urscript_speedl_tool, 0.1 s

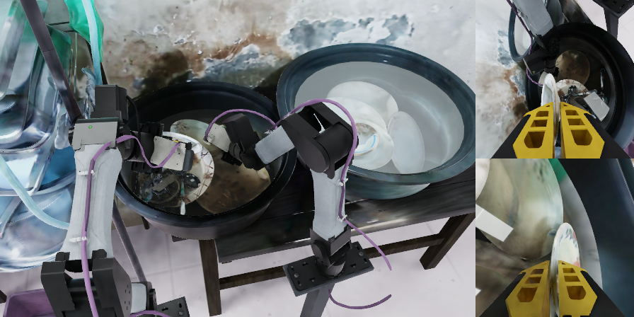R -22 887 829, -29 59 75, 45 -61 65, 7. L -132 649 582, 57 67 48, -17 66 -73, 4. Camera 945, 0 76 65, 100 0 0

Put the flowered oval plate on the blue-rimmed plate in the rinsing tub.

speedl(in_tool([0.007, 0.039, -0.020, 0.02, -0.04, -0.02]), a=5) # right
rq_move(255) # right
speedl(in_tool([0.000, 0.000, 0.000, 0.00, 0.00, 0.00]), a=5) # left
rq_move(255) # left
